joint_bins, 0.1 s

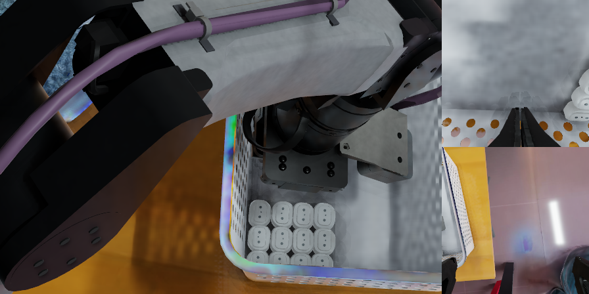R joints -12 75 90 -79 -6 -12, 273 -270 300, 45 1 -89, 2 -100 0, 90. L joints -40 124 87 -65 -10 35, 290 30 27, -4 27 -96, -97 -24 -2, 1. Camera 25 -6 770, 33 10 -94, 29 -96 0

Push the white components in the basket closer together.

128 128 128 128 128 128 255 126 126 124 129 128 126 1
